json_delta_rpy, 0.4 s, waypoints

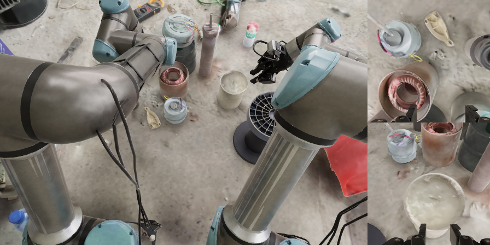R 647 -168 173, -1 54 -84, 100 4 1, 34. L 638 243 220, 16 -17 -97, 7 98 -16, 64. Camera -12 57 1034, 45 3 -89, 10 -100 2

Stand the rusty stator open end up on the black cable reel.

{"right": {"position": {"x": 9.4, "y": 74.9, "z": 0.3}, "rotation": {"roll": -7.6, "pitch": -8.1, "yaw": 22.1}}, "left": {"position": {"x": 8.6, "y": -13.9, "z": -0.8}, "rotation": {"roll": -1.6, "pitch": 0.4, "yaw": 0.0}}}
